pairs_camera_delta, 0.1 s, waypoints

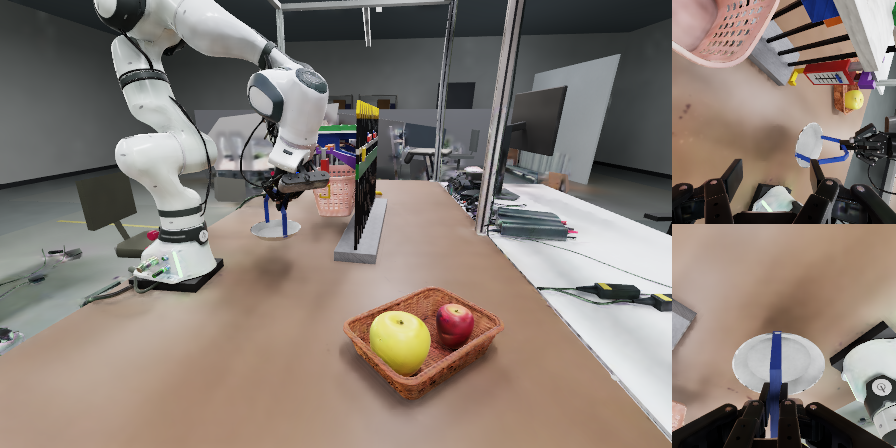R -149 -53 857, -28 66 69, -84 18 -51, 12. L -200 -267 1175, 26 89 -38, 29 -45 -84, 69. Camera 454, 0 -95 -32

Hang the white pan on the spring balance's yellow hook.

R: position x=+10 y=-7 z=+67 rotation rx=-2.0 ry=+14.5 rz=+4.4 grip=-12 | L: position x=+7 y=-1 z=-9 rotation rx=-0.8 ry=+0.5 rz=-1.1 grip=+1
